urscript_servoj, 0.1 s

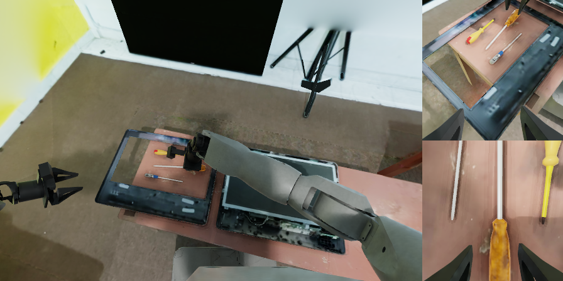R joints -34 -10 69 68 8 -43 46, 494 160 68, 1 34 -94, 100 -5 -1, 44. L joints 17 91 -69 -90 55 -26 37, 370 514 220, 40 -68 -62, -86 -51 1, 54. Torso joints -363. Base. Camera 162 62 898, 47 0 -88, 0 -100 0
servoj([-0.5891, -0.1787, 1.2079, 1.1830, 0.1405, -0.7507, 0.7979]) # right
rq_move(129) # right
servoj([0.2950, 1.5957, -1.2121, -1.5622, 0.9686, -0.4620, 0.6471]) # left
rq_move(101) # left
set_torso([-0.363])
set_base([0.000, 0.000, 0.0000])

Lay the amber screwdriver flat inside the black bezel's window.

servoj([-0.5956, -0.2536, 1.1714, 1.3574, 0.1274, -0.8340, 0.8214]) # right
rq_move(99) # right
rq_move(99) # left
set_base([0.000, 0.000, -0.0005])
